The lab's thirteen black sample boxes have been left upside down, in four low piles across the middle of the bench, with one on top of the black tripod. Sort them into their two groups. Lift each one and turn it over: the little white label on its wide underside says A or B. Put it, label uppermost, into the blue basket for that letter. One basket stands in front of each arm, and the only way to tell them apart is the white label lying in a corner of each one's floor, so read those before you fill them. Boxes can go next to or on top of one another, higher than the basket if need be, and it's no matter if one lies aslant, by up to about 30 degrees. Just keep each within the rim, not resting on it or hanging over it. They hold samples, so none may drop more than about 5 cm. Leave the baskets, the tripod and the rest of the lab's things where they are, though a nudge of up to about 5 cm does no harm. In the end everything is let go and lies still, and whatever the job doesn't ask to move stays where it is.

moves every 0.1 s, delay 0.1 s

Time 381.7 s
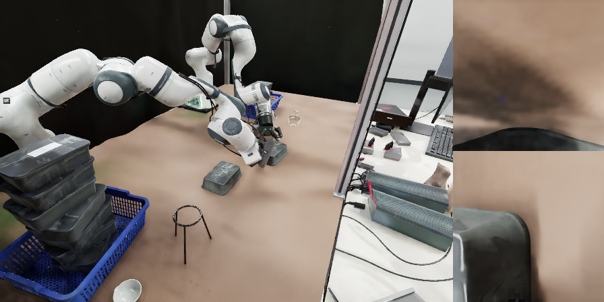C531 R540653486541574554455567442000e411550446 L555656516507560421599501510088e503522612

R507500509 L489500488
R506500508 L487497486502504496500
R506500507 L485493483503505493500
R505500507 L484489482503507490500
R505500507 L481486480502508488500
R504500507 L479484480500511486500
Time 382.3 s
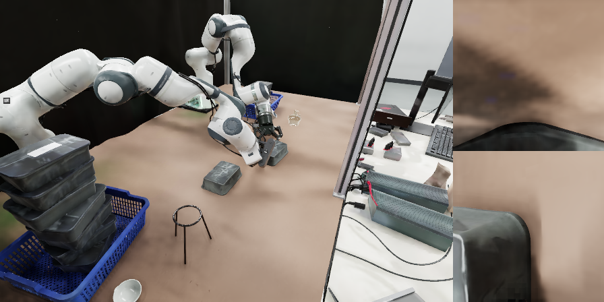C531 R540653486541574554455567441000e411550446 L556655516511563423599492508088e501521611

R503500507 L477483480499513485500
R502500508 L475484479499514483500
R501500509 L473485480499515483500
R500500509 L471486480501516482500
R499500509 L469487480502517482500
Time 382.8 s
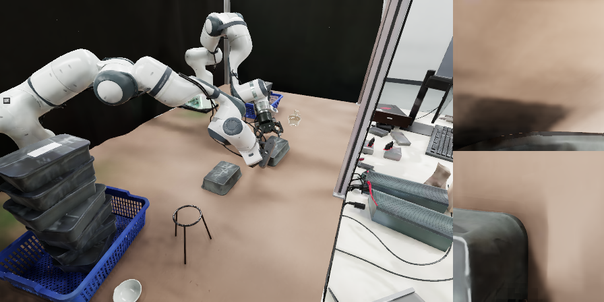C531 R541653484541574553455567441000e411550446 L557649514518561423594467495088e497519611

R499500510 L468489480503518482500
R498500510 L467491480503519482500
R498499511 L466495480503520482500
R498499511 L465499480503520483500
R498498512 L466502482502522484500
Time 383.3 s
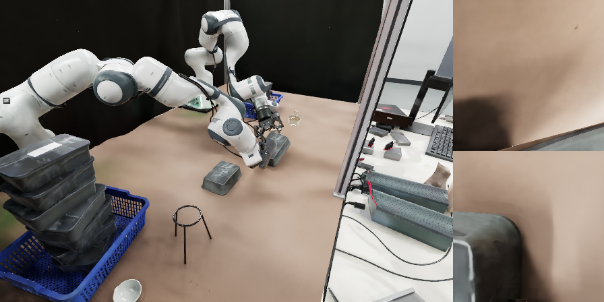C531 R541654483541575553454567441000e411550445 L557643512521560423582447481088e493517610

R498497512 L466504482502523484500
R498497512 L466506483501525484500
R498496512 L466508484500526484500
R498495513 L466510485499527485500
R499494513 L466513487499528485500
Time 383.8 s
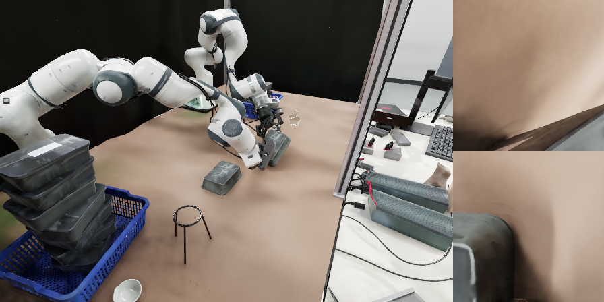C531 R540655482540575552454566441000e411550445 L557640509518555419562429466088e491516610

R499494513 L467515489499529486500
R499493513502499498500 L469517491499529486500
R499492513502499498500 L471520493499529487500
R500491513502499498500 L474523495499529488500
R501491513502499498500 L479526497498529489500
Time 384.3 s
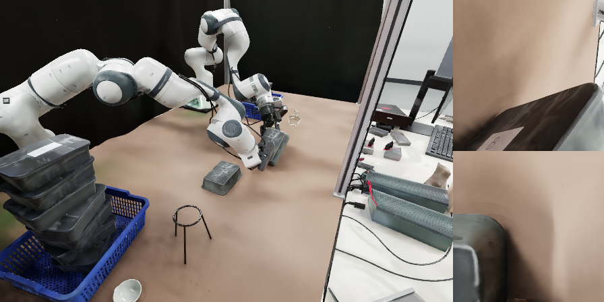C531 R539656482540575552453566441000e411550445 L555635506505547412535417458088e493516611

R501490513502499498500 L483529499497529490500
R501490512502499498500 L488531500496528490500
R501490510502499498500 L492532499496528491500
R502491508502500498500 L494532499497528491500
R502491505 L495532499498529491500
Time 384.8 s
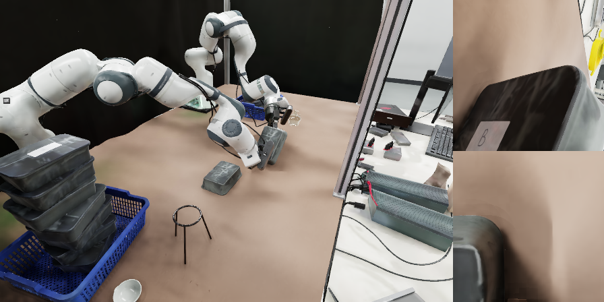C531 R539655485540575553454566441000e411550445 L555634506483537409511409461088e499521611

R502491502 L497531500498529490500
R501492500 L499530501498529490500
R500492495 L501527502499527491500
R498494491 L503526503500524492500
R496495488 L503525503500520493500
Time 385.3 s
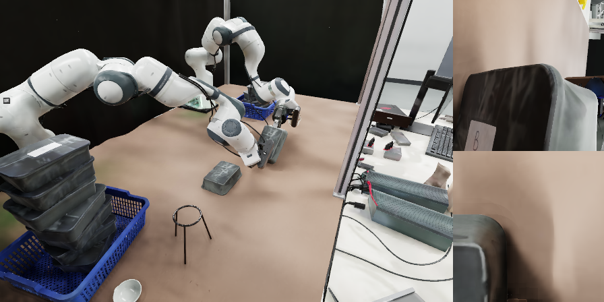C531 R540654486541573554455568442000e411550446 L556633506460533414488406469088e507529609

R493499485 L504522504501516495500
R490505480 L507517506500513497500
R486511477 L509513508500511498500
R484513477 L510511510501510498500
R483513479499500503500 L509512510501508498500
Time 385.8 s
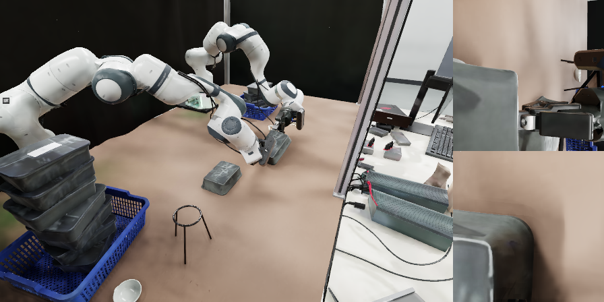C531 R541650485543572555456570443000e410549445 L557635505451532419480405474088e511536608

R483512482499500503500 L506513510502506499500
R484511484498499503500 L504514509503505499500
R484511486498499503500 L502515509503504499500
R485512486498499503500 L502515509503504500500
R485512486498499503500 L502515509503504500500
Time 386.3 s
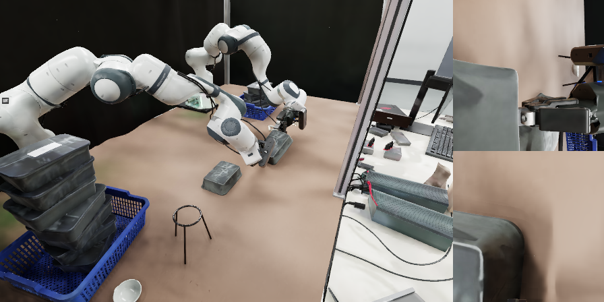C531 R541650483543572555457570443000e410548443 L558635506449533421478406475088e513538608

R485513486498500503500 L502512508503503500500
R486511487499500503500 L503508505
R489508491 L502504502
R493504495
R497501500 L499498499
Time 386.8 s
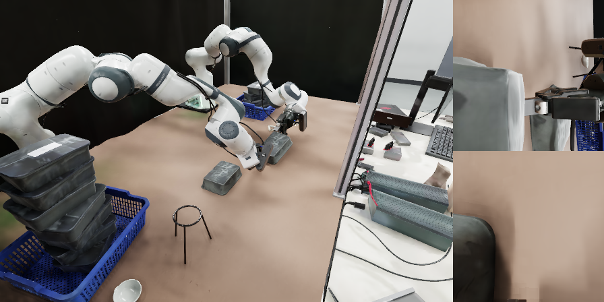C531 R537653479541573554455568442000e410546442 L559638508447534423477406474088e514540608

R500499502 L499498499
R501499503 L499498500
R502500502
R501501502
R502501501
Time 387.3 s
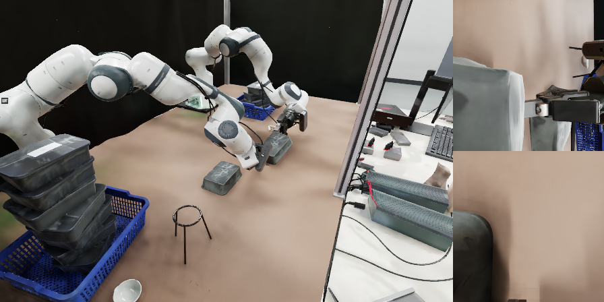C531 R537653480541573554455568442000e410546442 L559638508447534423478406474088e514540608

R502501501
R502501501
R502501501
R502501500
R503501502 L497498497502499498480
R504501503 L495497494505499496480
R505501504 L494496491507498495481
R507501504 L494494490508497494500
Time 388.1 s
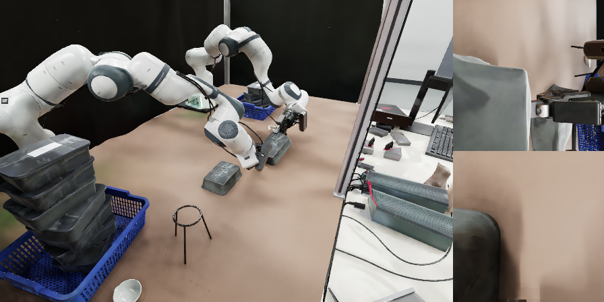C531 R536653481540573555455568442000e410546442 L558638505447538424475408470068e512539607

R508501504 L494494491508496493500
R509501503 L494496494508496494500
R509502503 L495497497507497495500
R510503502 L496498499507497495500
R510504502 L497498499506497495500
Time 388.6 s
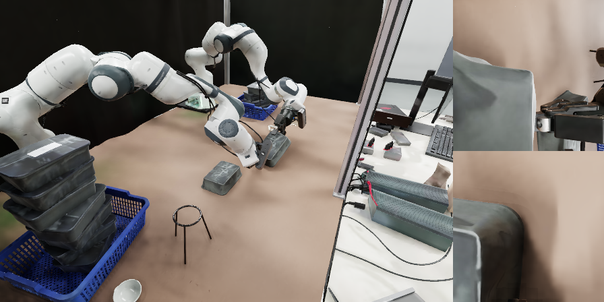C531 R537652482541573555456568442000e410546443 L556636501452548427470412462068e506535605

R510505502 L498499499506497495500
R510506501 L498499500504497497500
R509506500 L499500502503498498500
R509506500 L499501503
R508505500 L500501504
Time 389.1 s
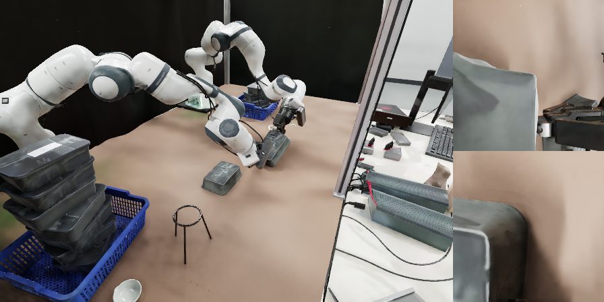C531 R538652483541573555456569442000e410547443 L555636501454552428468415459068e504533605

R508505500 L500501503
R507505499 L499500502
R505504499
R503503499
hold
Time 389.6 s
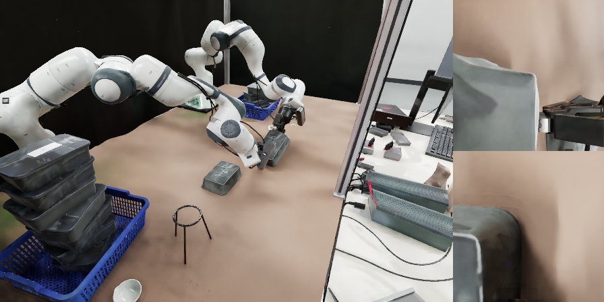C531 R539653483541573555455569443000e410549444 L555636501455553428468415457068e503532605

hold
hold
R499499499
R498499499
R498499499
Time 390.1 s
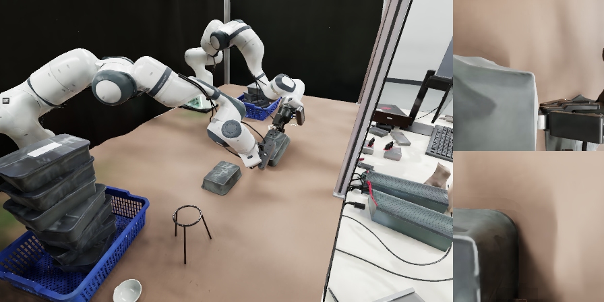C531 R540654483541573554455568442000e411550444 L555636501455553428468415457068e503531605

R498499499
R498499499
R498499499
R498499499
R498499499 L501501500500500500460
R498499499 L501501500500500500460
R498499499 L501501500500500500460
R498499500 L501501500500500500460
R498499501 L500500499500500500460
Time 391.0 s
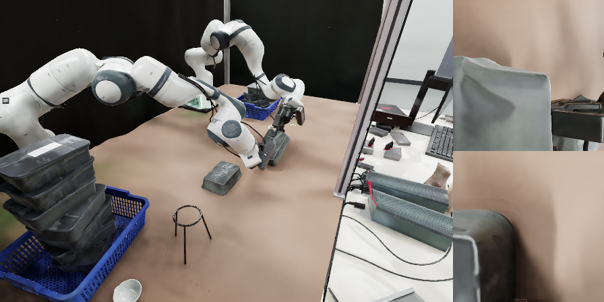C531 R540654482541573554455568442000e411550444 L555636501455553428468416457048e503531605

R498499501 L500500499500500500460
R498499501 L500500499500500500460
R498499500
R498499500
R498499500
R498499500
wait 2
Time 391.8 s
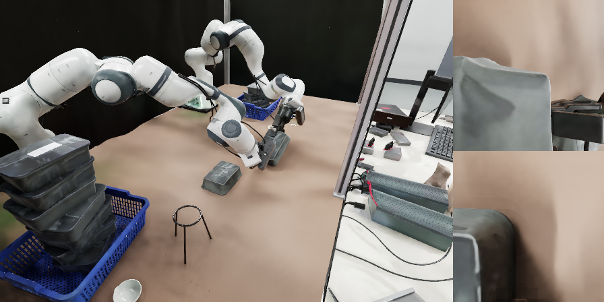C531 R540653483541573554455568442000e410548444 L555636501455553428468416457048e503531605

R493489492 L500480499
R488478484 L500459499
R483468477 L498438499501497503490
R479461473 L495424500502495505490
R478458478 L489428501503491510490
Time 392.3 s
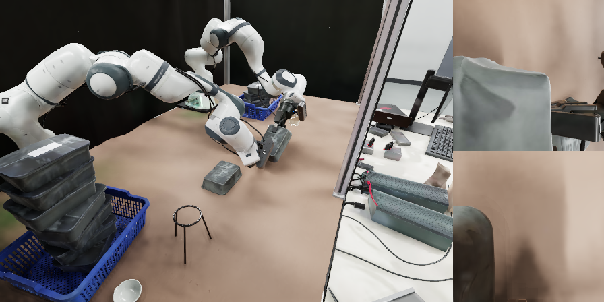C531 R537647477541574554454567443000e408541442 L556623499456553428470416456048e501526607

R480458483 L483439503505487514490
R481460489 L479459505507485517490
R483462492 L478474505508484518490
R482464493501500497500 L478483504508484518490
R481465492502501497500 L480484502507483519490
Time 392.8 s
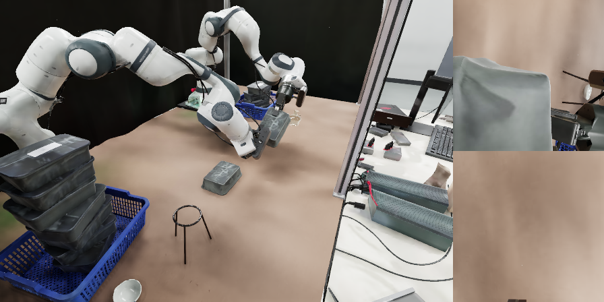C531 R530630471541574554454568442000e400525438 L550607498459552425498417444048e495515613

R478466493503502496500 L481482501505482519490
R476466495504503495500 L482479499504482520490
R474466496505504495500 L482477498504481520490
R472467496505505494500 L482476498503481520490
R470470497506506493500 L482476497503481521490
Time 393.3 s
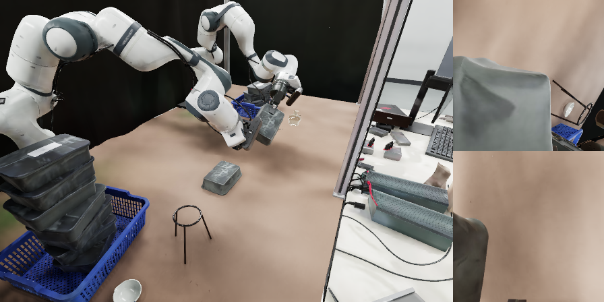C531 R520618470545569557455572448000e391513436 L545602496463550422529426439048e490510616

R468472498506506493500 L481476498503482521490
R467474498505506493500 L481476498503482521490
R467474498505507492500 L482476498502482521490
R468474498505507492500 L482476498502482521490
R468473498505508492500 L482477499502482521490
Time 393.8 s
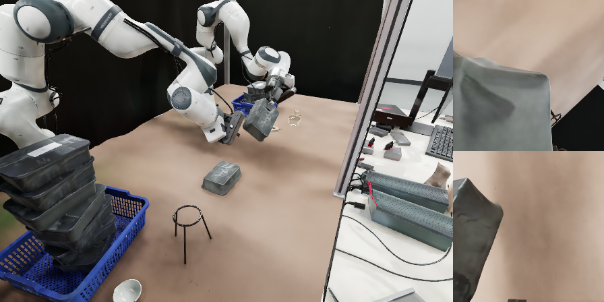C531 R507610471553561559457579457000e379503435 L539596494468547418559442444048e486505620

R469473497505508492500 L482477499502482522490
R469472497505508492500 L481477499502483522490
R469471498505507492500 L481476499501483522490
R470469499506507491500 L482476499501483522490
R470467500506507491500 L482477499501483522490
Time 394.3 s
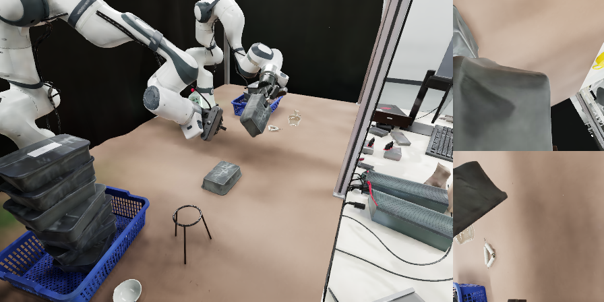C531 R494604471560554558460584464000e367495436 L534591492472544415580461454048e483502623

R470467500506507491500 L482477500501483522490
R472468500506507491500 L483478500501484521490
R477469500506506491500 L485479501500486519490
R482471499505505492500 L487481502500488516490
R492476499504504493500 L491485503499491512490
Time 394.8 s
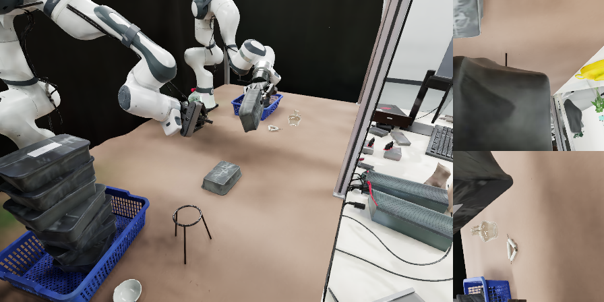C531 R482597472567546558463589472000e353490439 L528585490477541412593484468048e480499627

R496478499503504493500 L493487503499492510490
R499480500503504494500 L493488502499493509490
R500481500503504494500 L493488502499493508490
R501480500503504494500 L493488502498494508490
R502480500503504494500 L493488502498494507490
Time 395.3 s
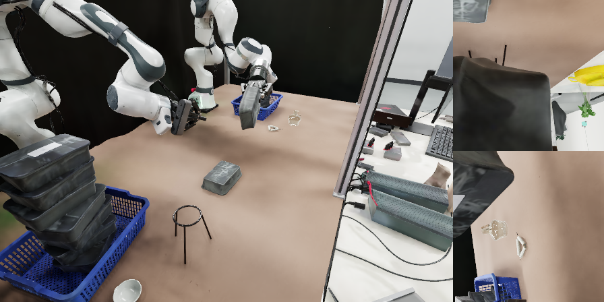C531 R477595472570543557465590474000e346488440 L527584490479540411596493474048e479498628

R502479500502504494500 L494488502498494507490
R502479501502504494500 L494488502498494507490
R503480501502504494500 L494489503498495506490
R505482502502503495500 L495490503498496505490
R508483502502502495500 L496491504498497503490
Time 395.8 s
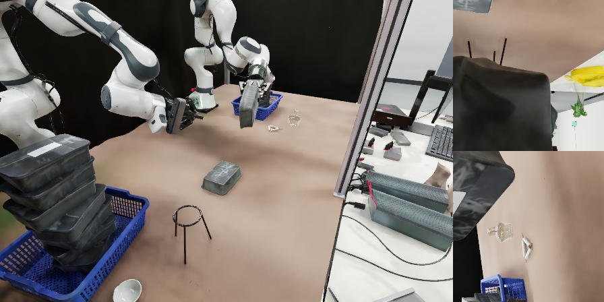C531 R474593471571542556466591476000e343488441 L525582489480539410597499478048e478497629

R510484502502502495500 L497492504498497503490
R511485501502502495500 L497492503498497502490
R511485501502503496500 L497492503498497502490
R510487500501502497500 L497493503
R509489500501502498500 L497495503
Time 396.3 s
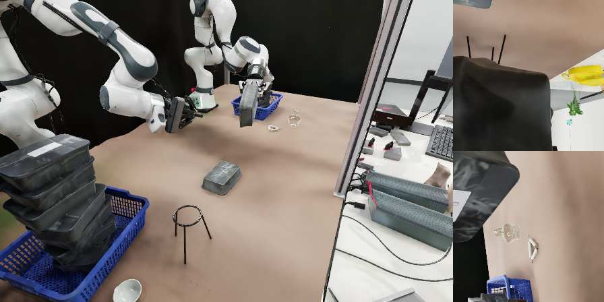C531 R475590472573539556469592478000e341488441 L525581490481538409598501480048e478497630

R507493501 L499497502
R505497501
R503501501
R501503501 L501502499
R501504501 L501502499
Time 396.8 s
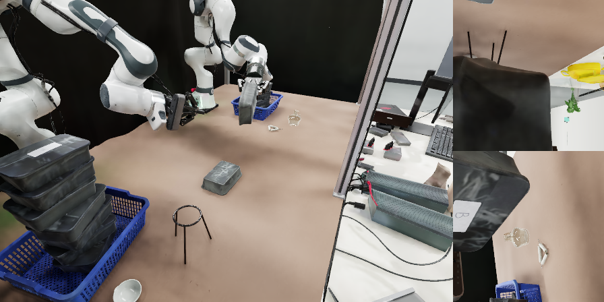C531 R476588472575537556470593479000e341488441 L524580491482537409598501481048e477496631

R501504501 L501501499
R501504501 L501501498
R501504500 L501501498
R501504500 L501501498
R501503500 L501501498
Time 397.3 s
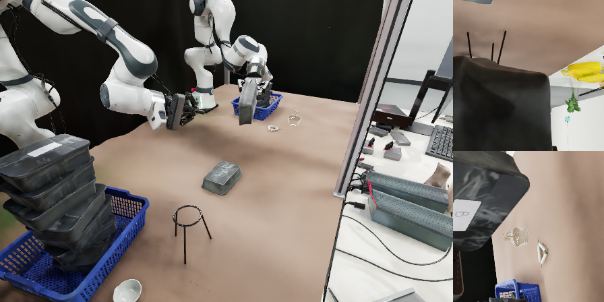C531 R476588472574537555470593478000e341488441 L524580491482537409598500480048e477496631

R501503500 L501501498
R502502500 L501501498
R502502500 L501501498
R502501500 L501501498
L501501498
L501501498
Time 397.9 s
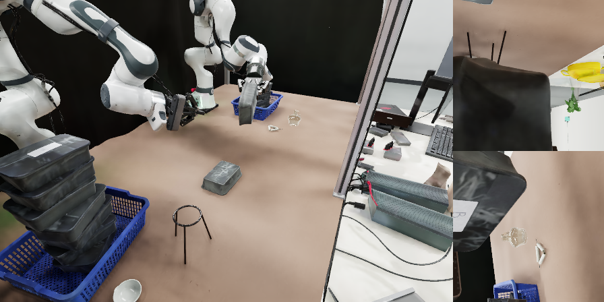C531 R476589472574538555469593478000e341488441 L524580491482537409598500480048e478496631

L501501498
L501501498
L501501498
L504498513501500504490
L507496528501500508490
L509493540502500511490
L507490552502501513490
L503486559503501514490
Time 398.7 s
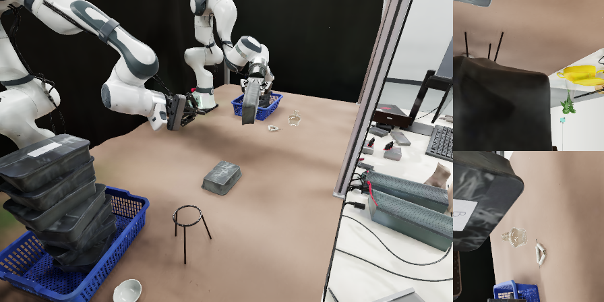C531 R477589472574538555469593478000e342488441 L529581496482537409598506483048e478495634

L499483561502502514490
L495482563502502514490
L494484563503502515490
L493485561503502515490
L493486561503502515490
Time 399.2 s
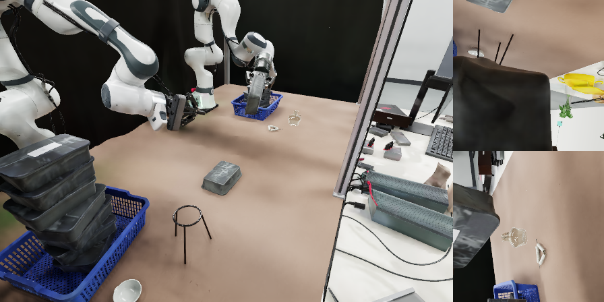C531 R477589472574538555469593478000e342488441 L534577513478536410597521485048e479491645

L493487561503503515490
L493488560503503515490
L494488560503502515490
L493489560504502515490
L492489559504502515490
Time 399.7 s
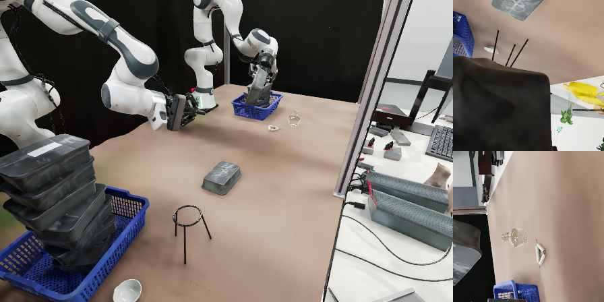C531 R477589472574538555469593478000e342488441 L539574533472536411592537486048e478489656

L492489559504502515490
L492490559504502515490
L491491558504502515490
L491492558504502515490
L491492558504502515490
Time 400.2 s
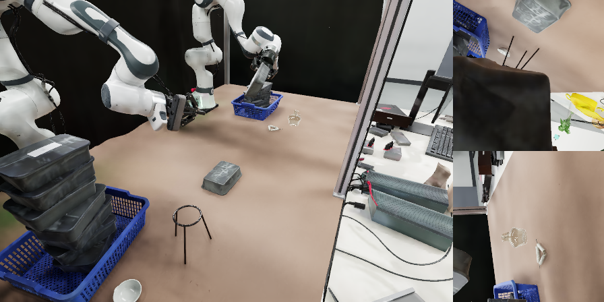C531 R477589472574538555469593478000e342488441 L542572549468535412586550488048e477488663

L490493556505502515490
L490494557505502515490
L490494557505502515490
L490495555505502515490
L491496555505502515490
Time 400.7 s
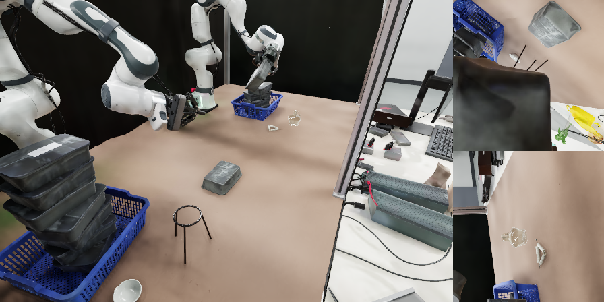C531 R477589472574538555469593478000e342488441 L546572567463534413578562491048e477488668

L491496555506502515490
L491496554506502515490
L493497554506503515490
L494497553507503515490
L496499552507503515490
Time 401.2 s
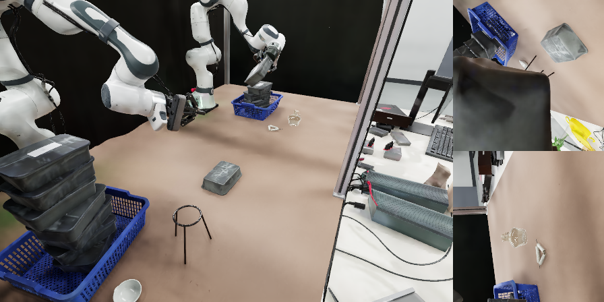C531 R477589472574538555469593478000e342488441 L548571587459531415567574495048e477488671

L498503552508503515490
L499506552509503515490
L500508550509503515490
L500508551509504516490
L500508552510504516490
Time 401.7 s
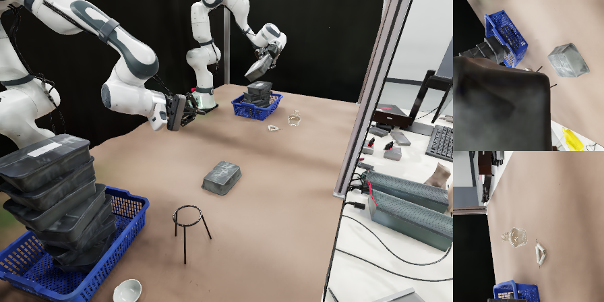C531 R477589472574538555469593478000e342488441 L551571602456530416558582499048e480489671

L500509551510504516490
L501508552510504516490
L500508553510504516490
L500507553510504516490
L500507554510503516490
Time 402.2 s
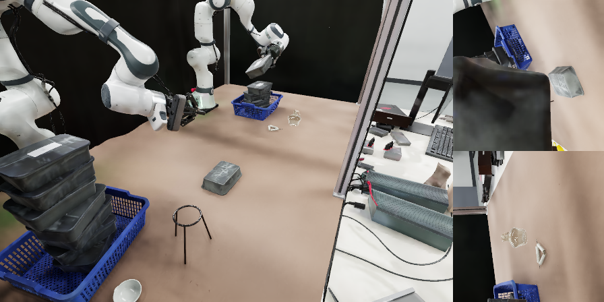C531 R477589472574538555469593478000e342488441 L555573621451530418545589506048e490491666

L500506554511503517490
L500506553510503516490
L500506554510504516490
L500506555511504517490
L499506552510504516490
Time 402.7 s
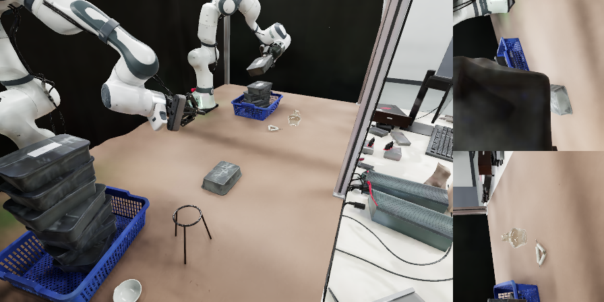C531 R477589472574538555469593478000e342488441 L558575636447530421535593512048e500496663

L499512551510503516490
L498518549510503516490
L496517541508503514490
L494522531506504512490
L491524522504504509490
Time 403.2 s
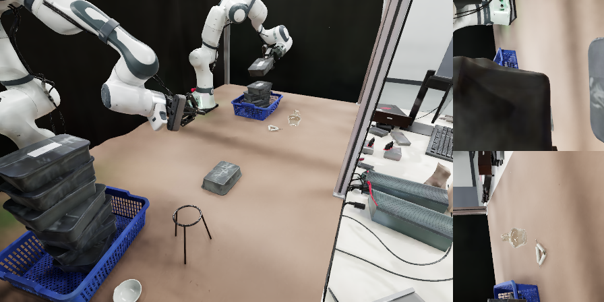C531 R477589472574538555469593478000e342488441 L562583651444531423523595521048e513504661

L489524516503505508490
L487516513502504507490
L487512512502504506490
L488509511502503505490
L488508511502503504490
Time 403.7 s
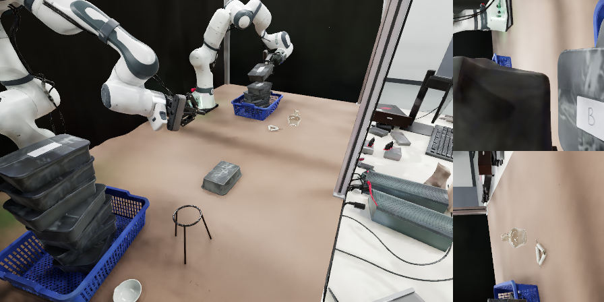C531 R477589472574538555469593478000e342488441 L562590652442530424521595522048e518508659

L488508511502503504490
L488509510502502504490
L488509510501502504490
L488509510501502504490
L488509510501502504490
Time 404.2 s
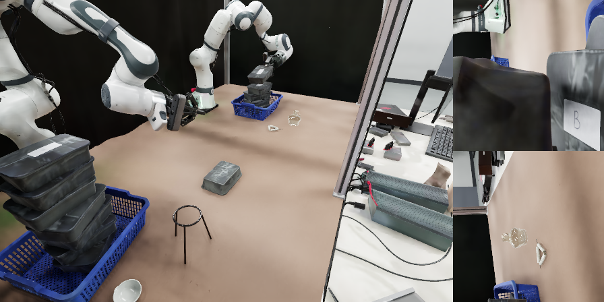C531 R477589472574538555469593478000e342488441 L562594652441530425521595522048e520510659

L489506509502502504490
L489502509502502504490
L489499508501502503490
L489498509501502503490
L489498509501502503490
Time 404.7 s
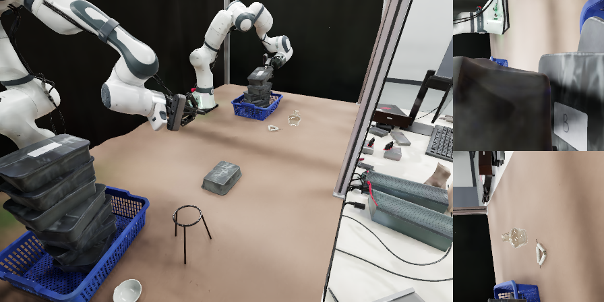C531 R477589472574538555469593478000e342488441 L562595652441530425521595522048e521511659

L489498509502502504490
L490498508501501503490
L492497505
L494496502
L495496499
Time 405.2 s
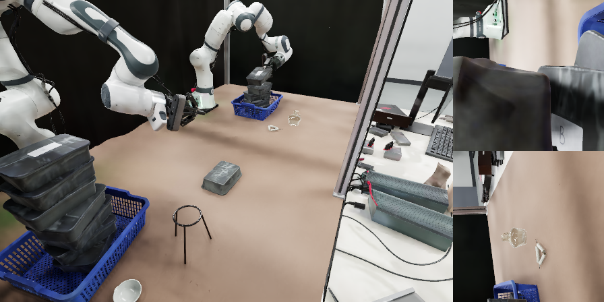C531 R476589472574538555469593478000e342488441 L560596655440530426519595523048e521511659

L497497498
L498498498
L498499498
L499499498
L499499499
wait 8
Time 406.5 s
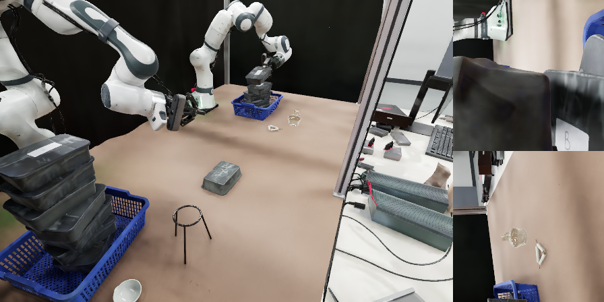C531 R476589472574538555469593478000e342488441 L559595655439529426518596522048e521510659

hold
hold
hold
hold
L500504499505500497519
L500507499509500494519
